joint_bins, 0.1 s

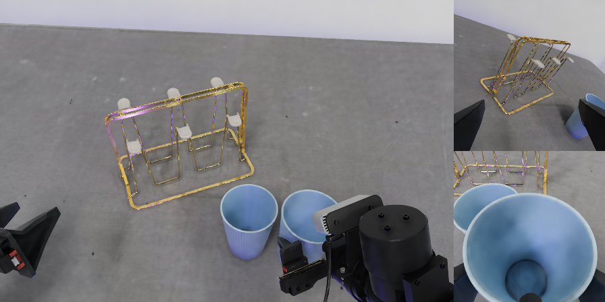R joints 35 58 23 3 1 5, 263 -124 108, 68 46 -57, 52 -85 -7, 72. L joints -4 6 11 -16 20 -23, 217 222 172, 89 -41 -21, -28 -85 45, 88. Camera -39 -49 622, 65 7 -76, 11 -99 0

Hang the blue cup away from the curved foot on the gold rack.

129 120 129 124 126 143 163 123 131 129 131 126 116 255
